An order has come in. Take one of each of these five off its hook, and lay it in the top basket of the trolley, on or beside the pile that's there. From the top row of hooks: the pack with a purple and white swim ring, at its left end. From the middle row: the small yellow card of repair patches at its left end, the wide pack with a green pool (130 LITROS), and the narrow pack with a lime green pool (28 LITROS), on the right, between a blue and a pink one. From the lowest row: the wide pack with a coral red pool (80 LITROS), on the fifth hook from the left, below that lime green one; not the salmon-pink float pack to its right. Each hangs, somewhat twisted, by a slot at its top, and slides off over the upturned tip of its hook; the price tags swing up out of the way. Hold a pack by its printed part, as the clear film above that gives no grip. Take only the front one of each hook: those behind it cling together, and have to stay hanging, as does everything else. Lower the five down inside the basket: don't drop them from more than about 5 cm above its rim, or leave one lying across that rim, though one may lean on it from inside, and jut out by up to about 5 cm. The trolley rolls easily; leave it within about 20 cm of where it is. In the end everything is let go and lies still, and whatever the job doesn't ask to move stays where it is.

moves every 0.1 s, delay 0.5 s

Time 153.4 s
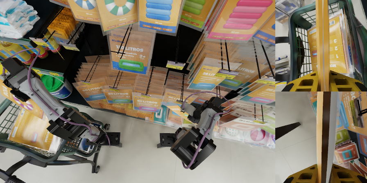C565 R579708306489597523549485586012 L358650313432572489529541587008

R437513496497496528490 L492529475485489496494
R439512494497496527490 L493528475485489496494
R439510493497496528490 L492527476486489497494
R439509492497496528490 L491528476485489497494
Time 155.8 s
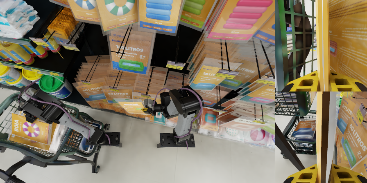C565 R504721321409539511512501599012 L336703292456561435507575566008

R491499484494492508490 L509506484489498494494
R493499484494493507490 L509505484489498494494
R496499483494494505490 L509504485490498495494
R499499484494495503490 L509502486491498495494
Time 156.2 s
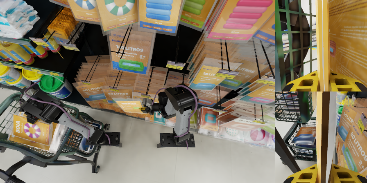C565 R500719322406533510510499599012 L336705291457561434508576564008

R501500484494495502490 L509501487491498495494
R502502483494495502490 L509501487491498495494
R502502483494495502490 L509501487491498495494
R502502483494495501490 L508499488492498496494
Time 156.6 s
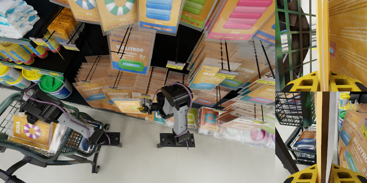C565 R497719322404527507507500600012 L336706290457560432508577563008

R503504484494496501490 L506497491494499498494
R503504487494497500490 L504495495496499499494
R502504492496499500490 L502496497
R501502497 L501498499
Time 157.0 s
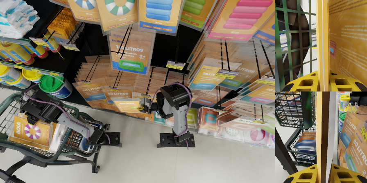C565 R496718322404526506506499600012 L336707290459560431509578562008

R501502499
hold
L499500502
hold
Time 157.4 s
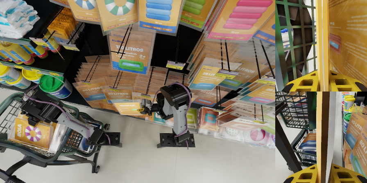C565 R496719319403524502502503600012 L338707287461557427510581558008

hold
hold
hold
hold
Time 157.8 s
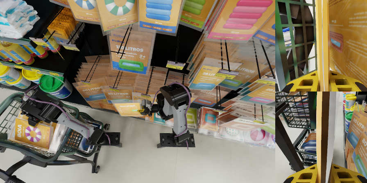C565 R497719318403525501502505600012 L338707287462556427511582557008

L499500501501500500533
L499500501501500500533
L500501501501500500524
L501502500
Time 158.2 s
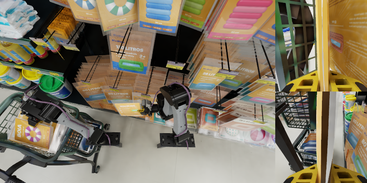C565 R497719318403524501502504600012 L338707287462556427510582557008

L501502500
L501503500
L504499505
L507495510
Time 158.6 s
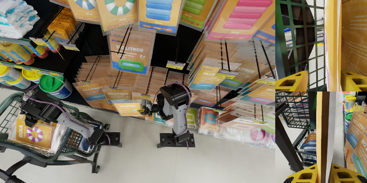C565 R497719318403524501502504600012 L338706287461556427510582557039

L511488518
L515482525
L520478526504500496500
L526478522507499492500
L535478513512498487500
L541475509517497484500
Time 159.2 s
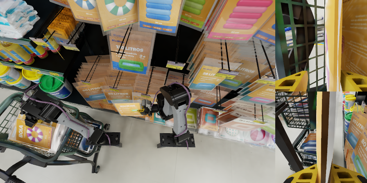C565 R497719318403524501502504600012 L338706287461556427509582557040

L547473510520497483500
L550473514521497484500
L552480518520498484506
L555487520519498483506
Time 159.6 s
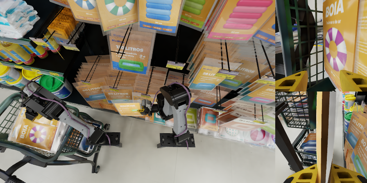C565 R497719318403525502503504600012 L342699296460558429510580559040

L556491520518498482505
L557493518517497482500
L558496517515497482500
L560499518515497482500
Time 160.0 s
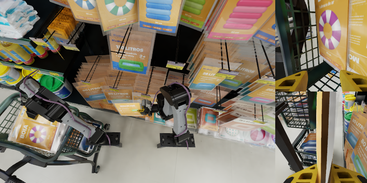C565 R497719318403525502503504600012 L352691299470572438517568571041

L560501519514496482500
L559503519514496482500
L558504519513496482505
L558505519512496482505
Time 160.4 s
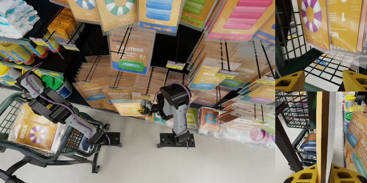C565 R497719318403525502503504600012 L364688306479584450524554581046

L558505519511495481500
L557505519511495481500
L557504518510495480500
L558504518509495480500
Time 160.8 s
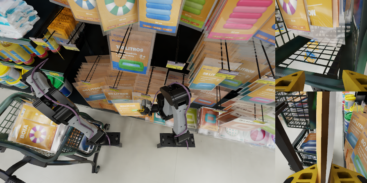C565 R497719318403525502503504600012 L378689312490591460529541587047

L558503519508495479505
L558504518507495478500
L557505517506495476500
L557507515504496474500
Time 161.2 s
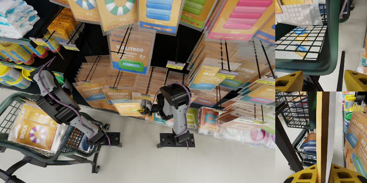C565 R497719318403525502503504600012 L391691318504595469532529590051

L556512514502496471500
L556518513499496469500
L553523511497496466500
L551524510498496465500
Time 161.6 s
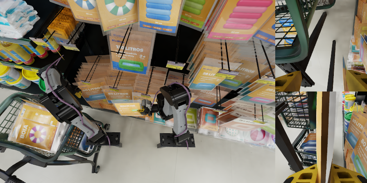C565 R497719318403525502503504600012 L404694325518595475534518593055

L547524510499495465506
L545523509500495465506
L544522508501494465505
L543522507501494465500
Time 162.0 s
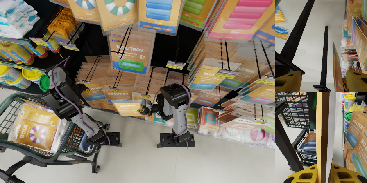C565 R497719318403525502503504600012 L417698330538590477535510593055

L542521506501493465500
L541521506501492466500
L540519505502491467500
L536514505502490470500
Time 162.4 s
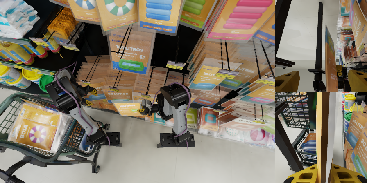C565 R497719318403525502503504600012 L427708332562574474534504594061

L531509505502490474500
L523500506502492481500
L520498505501492484505
L519497505500492485505
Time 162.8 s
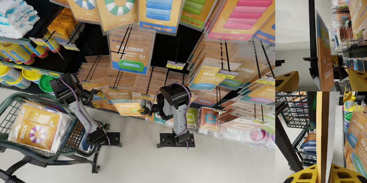C565 R497719318403525502503504600012 L437719332581553475531498595062

L519498504499492485500
L518498503498492485500
L516496504498492487500
L515495504498493487500
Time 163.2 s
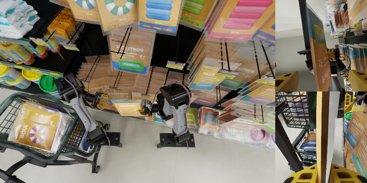C565 R497719318403525502503504600012 L443725332590537479526491596063

L514494504498493488500
L514494504497493488500
L512491504496493489500
L510489504496493491500
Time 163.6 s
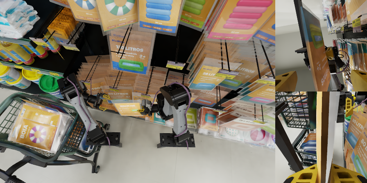C565 R497719318403525502503504600012 L446728332593530481523488596066

L508487504496494492500
L508486504495494492500
L508486504495494492500
L508486504495494493500
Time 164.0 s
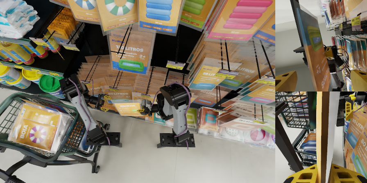C565 R497719318403525502503504600012 L449730332595526483521485597066

L507488503495495494500
L505490502495496495500
L503493500496497496500
L502496499497499498500
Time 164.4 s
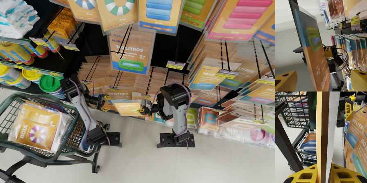C565 R497719318403525502503504600012 L449730332596524484520484597066

L501499498
hold
hold
hold
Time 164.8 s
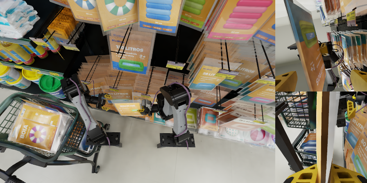C565 R497719318403525502503504600012 L450728333597519487516486598066

hold
L501502492497499498500
L503503485494497495500
L506505474489494491500
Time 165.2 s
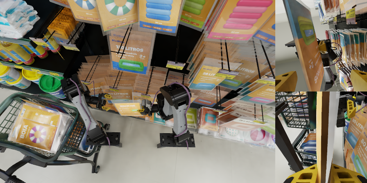C565 R497719318403525502503504600012 L451727333598517488514488598066

L508507467487492487500
L512505471488491488500
L517504478490492489500
L524502490496495495500
L529502497501497498500
L522502501503498501500
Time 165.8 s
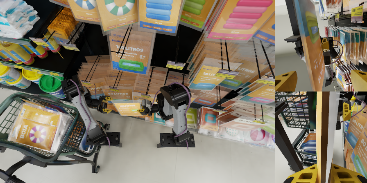C565 R497719318403525502503504600012 L453727327599509489512496599066

L520504503504497502500
L517504504505497502500
L516504503505497502500
L516503502505498502500
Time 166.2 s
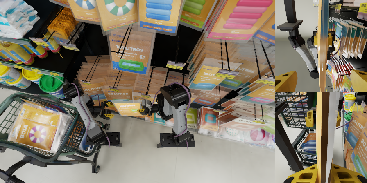C565 R497719318403525502503504600012 L459727320600496496505509599066

L513503502505498502500
L510503503505498501500
L509502503505499501500
L508502502504499501500
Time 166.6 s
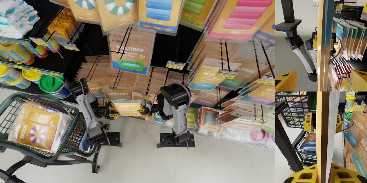C565 R497719318403525502503504600012 L466727319600496496504510599066

L508502501503499501487
L508501500503499501487
L505502500503499501460
L503502500504499501460
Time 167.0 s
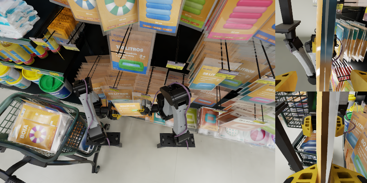C565 R497719318403525502503504600012 L471727319600496497504509599066

L501502501504499501462
L500502500504500501482
R500500499500499500490 L500502501503500501490
R500500499500499500490 L500502501503500501491
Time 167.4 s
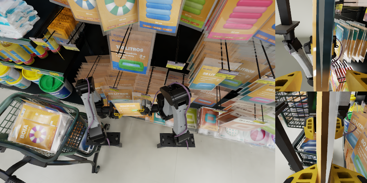C565 R497719318403525502503504600012 L473727320600497497503509600047

R500500499500499500490 L500502501502500501491
R500499500 L500501501502500501491
R499499500
R499499500
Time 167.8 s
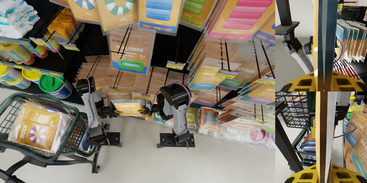C565 R497719318403525502503504600011 L474727320600497497503508600010

hold
hold
hold
R499498499
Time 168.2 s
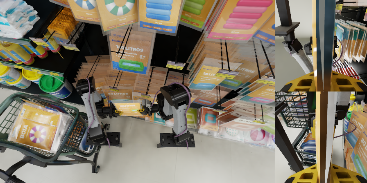C565 R497719318403525502503505600010 L474727320600497497503508600010

R499498499
R499498499
hold
hold
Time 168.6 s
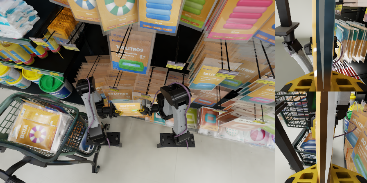C565 R497720319403525502503505600010 L474728320600497498503508600010

hold
R500499499500500500540
R500499499500500500540
R500500499500500500538
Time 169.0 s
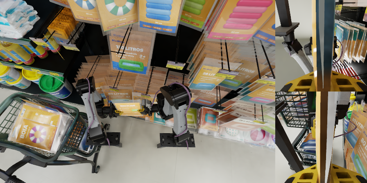C565 R497719319403525502503505600010 L474728320600498498503507600010

R501503501499502499510 L499496500497500499490
R502505502499502498506 L499495500496500498490
R502504503499503498500 L499495500496500498490
R501504503 L499495500496500498490
R501504503 L500496499496500499490
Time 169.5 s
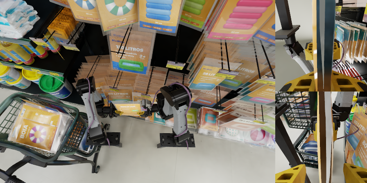C565 R496718318403524500501504600048 L474729320600499497503504600011

R506502503 L490488504498501504490
R511500502 L480480509502502510490
R512500501 L479479510503502511490
R516496500 L475479510504503515490
